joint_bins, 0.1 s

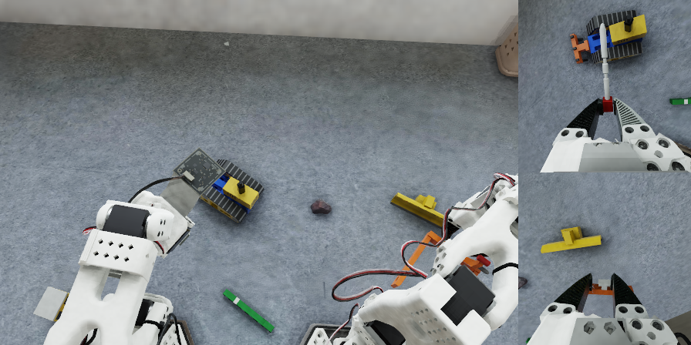R joints 47 4 8 79 -77, 126 -272 70, -1 0 -100, -62 -78 1, 15. L joints 6 -51 55 68 -119, 135 90 74, 29 -5 -95, -62 -77 -15, 11. Camera -2 0 553, 41 -1 -91, 3 -100 3

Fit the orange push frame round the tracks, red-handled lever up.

123 126 128 130 128 0 128 128 128 128 128 0
